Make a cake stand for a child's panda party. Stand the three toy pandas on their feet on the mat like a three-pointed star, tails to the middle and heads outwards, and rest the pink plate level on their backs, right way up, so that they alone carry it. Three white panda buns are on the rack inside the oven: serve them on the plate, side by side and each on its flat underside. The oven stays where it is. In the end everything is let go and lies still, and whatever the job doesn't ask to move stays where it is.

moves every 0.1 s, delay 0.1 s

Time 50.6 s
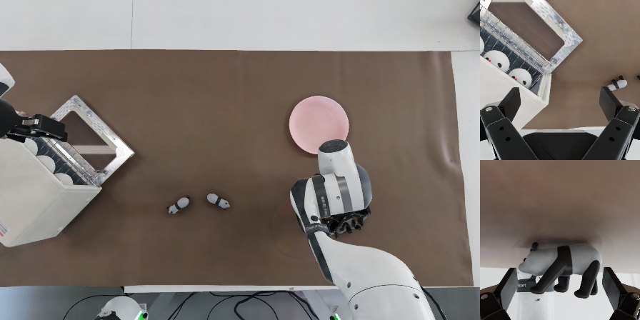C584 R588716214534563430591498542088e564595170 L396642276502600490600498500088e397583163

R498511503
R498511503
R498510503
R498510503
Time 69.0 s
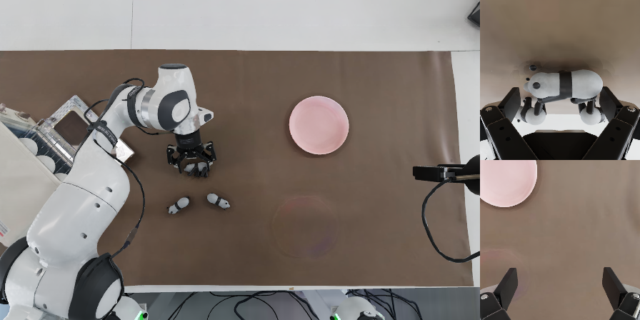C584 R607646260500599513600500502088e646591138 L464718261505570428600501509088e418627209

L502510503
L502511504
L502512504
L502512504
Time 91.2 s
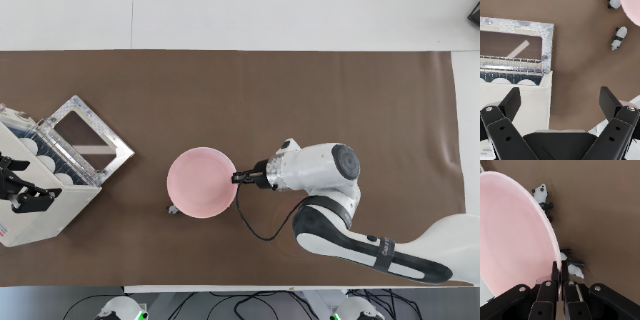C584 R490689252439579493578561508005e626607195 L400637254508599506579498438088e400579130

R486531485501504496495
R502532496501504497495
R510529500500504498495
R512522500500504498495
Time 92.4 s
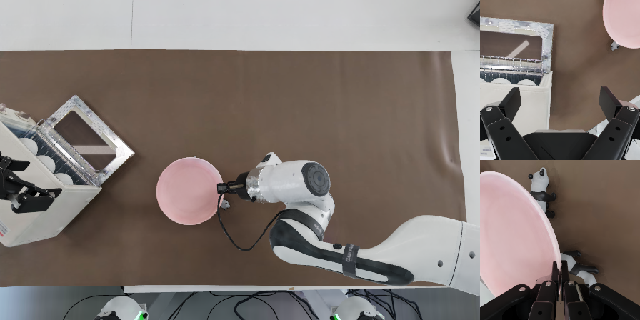C584 R486699249440580494580560506005e618606197 L400637254508599506579498438088e400579130

R505502499
R504499501
R503499501
R502499501
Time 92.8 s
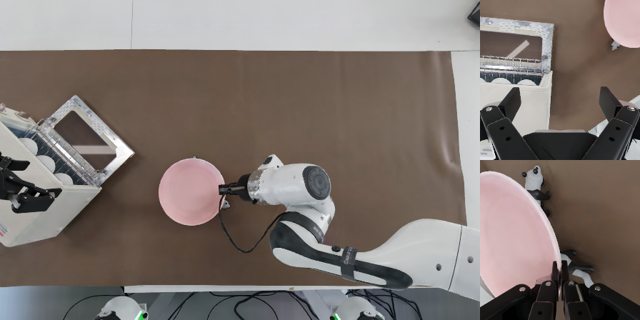C584 R487700248441581496581559506005e617604196 L400637254508599506579498438088e400579130

hold
hold
R500503500
R499506499
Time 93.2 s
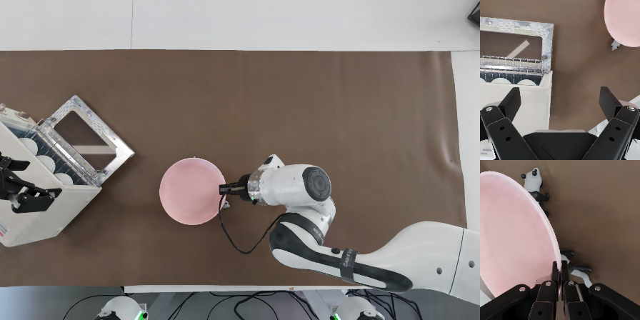C584 R487700249442581496581558506005e616603195 L400637254508599506579498438088e400579130

R498509499
R497510499
R495510499
R493510499
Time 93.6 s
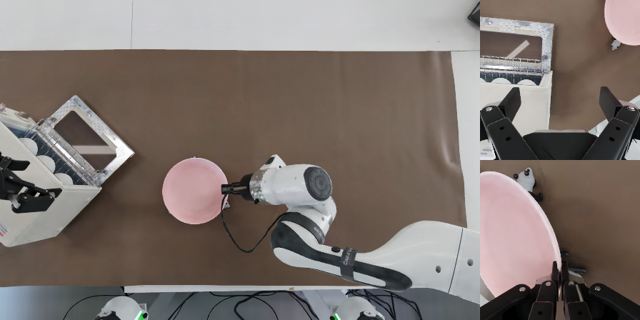C584 R489702249442582496581558506005e616603195 L400637254508599506579498438088e400579130

R492507498
R492505498
R492503498
R492502499
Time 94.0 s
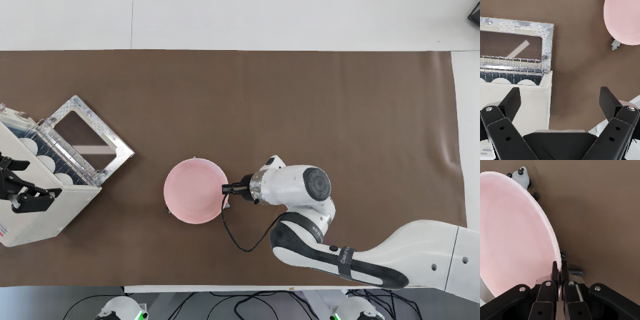C584 R489704249443582496582558506005e616604196 L400637254508599506579498438088e400579130

R492502499
R492501499
R492501499
R493501500
R495500501
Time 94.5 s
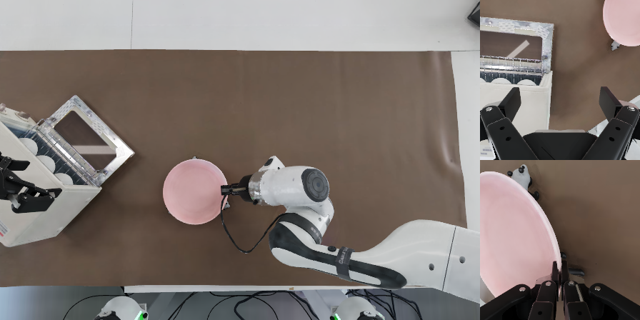C584 R488705248442582496581558506005e615604196 L400637254508599506579498438088e400579130

R496500502
R497499503
R498499503
R499499502
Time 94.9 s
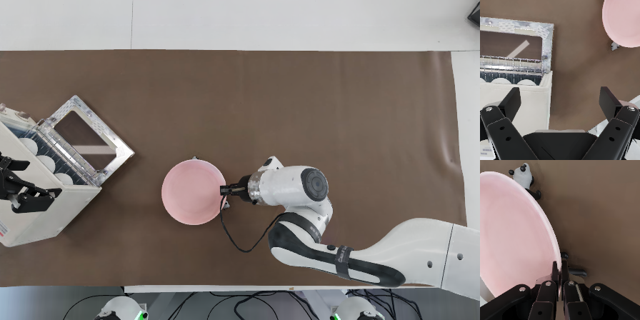C584 R487705248441581496580559506005e616605197 L400637254508599506579498438088e400579130

hold
hold
hold
hold
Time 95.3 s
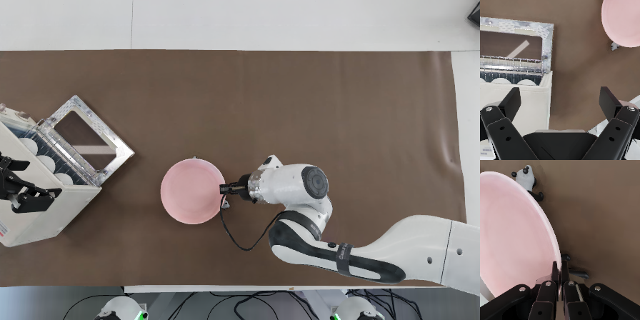C584 R487705249440580495580560506005e616606198 L400637254508599506579498438088e400579130

hold
hold
hold
hold
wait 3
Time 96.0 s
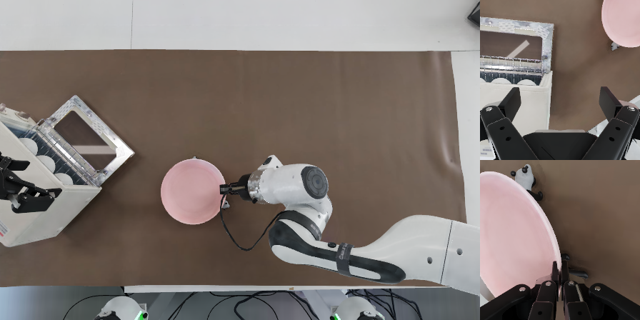C584 R487705248441580495580560506005e616606198 L400637254508599506579498438088e400579130

R501499500500500499524 L495506503497501503500
R501499500500500499524 L491512506494501505500
R502498501500500499524 L477530514485502513500
R504497500500500499511 L464545523477503520500
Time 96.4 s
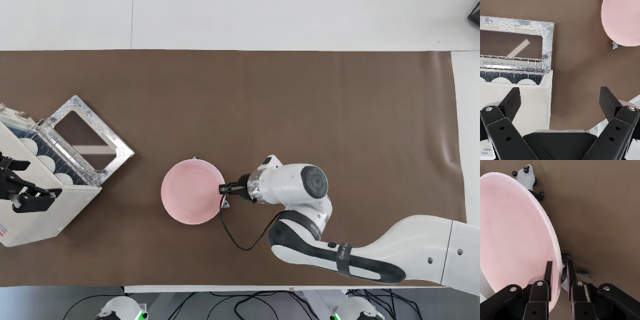C584 R486704248441580495580560507029e616606198 L398640254504600503578499437088e400579135

R509493500 L454558536470503525493
R513489500 L449565547466502528493
R527477501499501498500 L446569554464500530487
R539469502500501497500 L446571556464500532493
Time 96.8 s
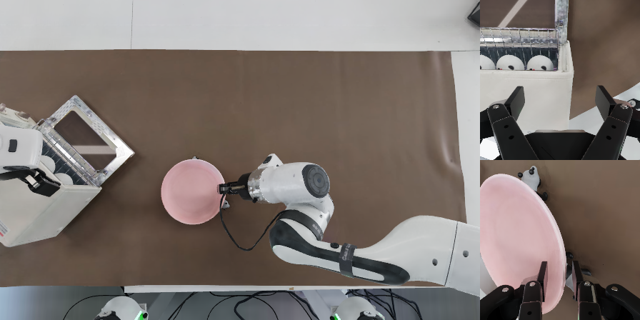C584 R488700249441580495580560507029e620605195 L384657259477594475574500432081e398583158

R559464503500501494500 L450565554467499530494
R574465501501501491500 L455559551472499528500
R583469499501500489500 L464543543481498520500
R586473496501500488500 L469528536489497514500
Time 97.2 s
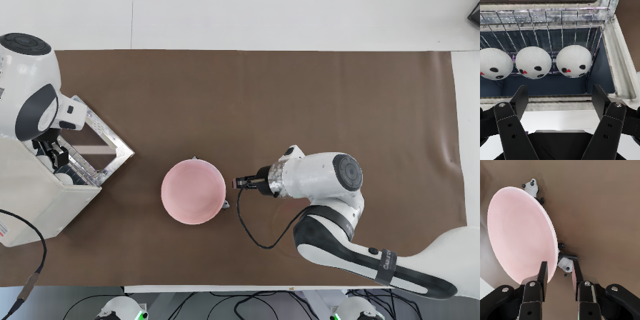C584 R505686253444583496583556506029e631601186 L370678272453572449571497430074e397598189

R584476495501499488500 L476512526496497509500
R581476495500499488500 L481500518499497506500
R578476495500499488500 L487493511500498504500
R577476496500498489500 L491492507499499503500
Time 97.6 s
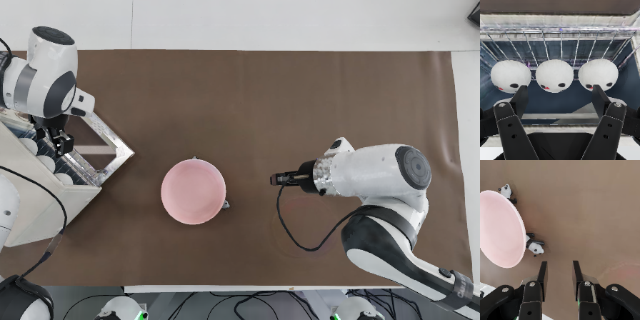C584 R531674255454589497589546505029e641597171 L365683277451569446573499432074e397608200

R576473498501498489500 L494494505498500503500
R575471500500498490500e513494462 L494497503498500503500
R574468500500497491500e511496466 L494499503498500504500
R573467499500497491500 L494500503498500504500
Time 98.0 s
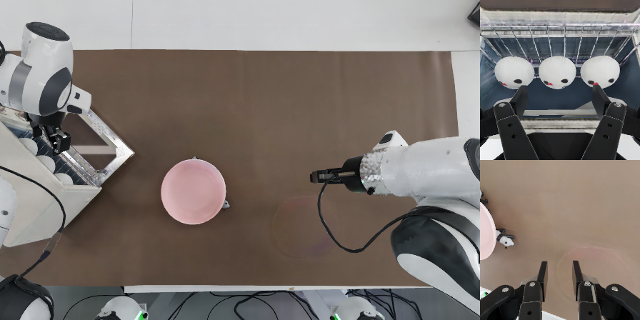C584 R555664256466594498594535505029e646594159 L365681278451569446573499432074e397608200

R573467499500497491500 L495501503498500503500
R572467499500497491500 L497501503
R571467499499497492500 L499501503
R570467499499496493500
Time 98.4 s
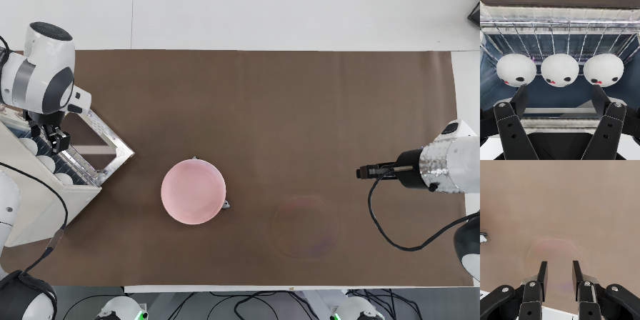C584 R580652259477597499597523504029e647593151 L363682278450567445573500432074e397610201

R565472500499496494500e501498487
R560477500500496495500e499497489
R546492499500496496500 L500498499
R535505498499496497500 L499499498
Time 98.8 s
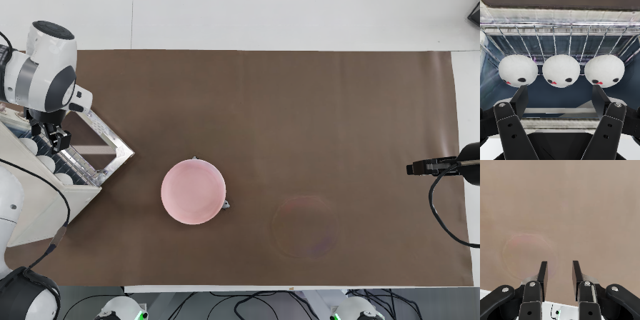C584 R601642260483598500598517504029e648593147 L364681279449567445573500432074e398611202

R519512498499496498500 L500499498
R510515498498496499500
R502514498498496500500
R498512497498496500500
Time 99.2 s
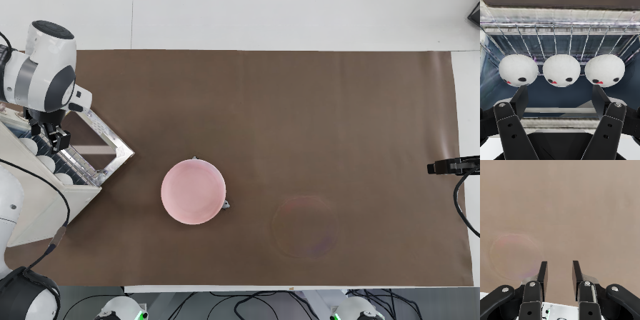C584 R608643260485599500599515504029e648593146 L363681279449566445573500432074e398611202

R496511497499496500500
R495510497499496500500
R494510497499496500500
R494510497499496500500
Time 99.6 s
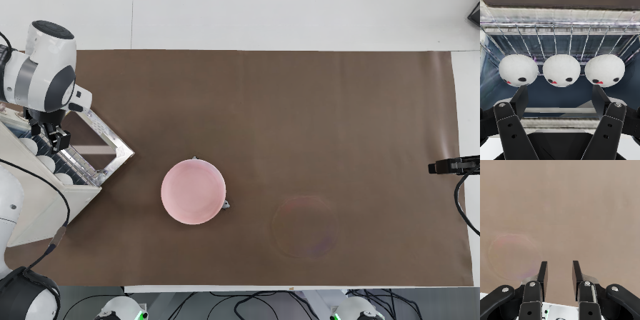C584 R608643260485599500599515505029e648593146 L363681279449567445573500432074e398611202

R494510497499496500500
R494509497
R496506499 L500501498
R497503501 L500501498
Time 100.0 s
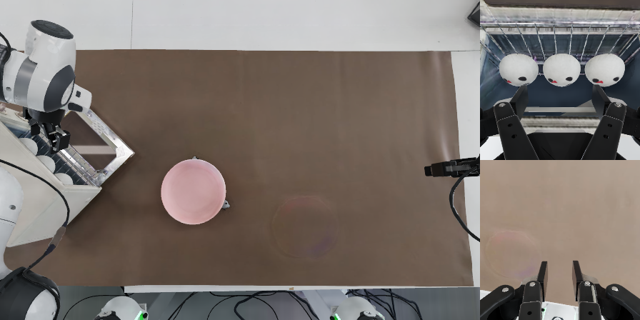C584 R607646259486599498599515508029e648593146 L363681279449567445573500432074e398611202

R498500503 L500501498
R499499503
R499499503
R500499502
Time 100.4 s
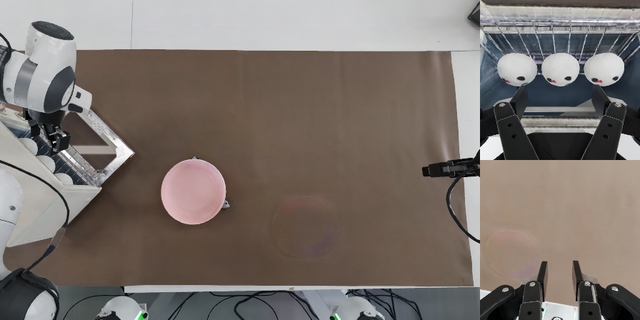C584 R607646259485599498599515508029e648593146 L363681278449566445573499432074e398610202

hold
hold
L500502502
L500502502
L500502502
L500502501
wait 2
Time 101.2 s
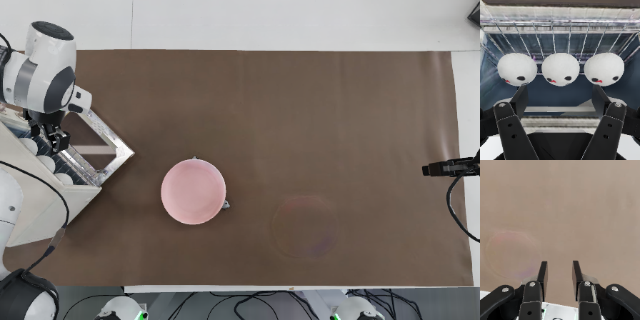C584 R607646259485599499599515508029e648593146 L364681278449566445573500432074e397610202

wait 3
L498503498499499501500
L495507495498499503500
L488516487494499506500
L482524481490499510500
L479527479490499511500
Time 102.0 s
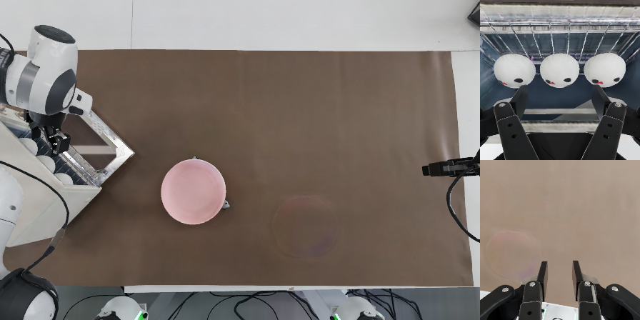C584 R607646259485599499599515508029e648593146 L361684275448563442573498432074e397611202

L480526481491499511500
L484519486494500509500
L487512490497500507500
L488507493500500505500
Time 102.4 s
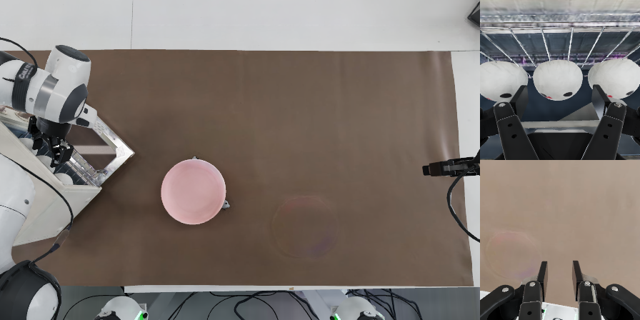C584 R607646260485599499599515508029e648593146 L357692270444554437574497432074e397612203

L489504493501500504500
L487504492501500503500
L486504489501500503500
L486504488501500503500
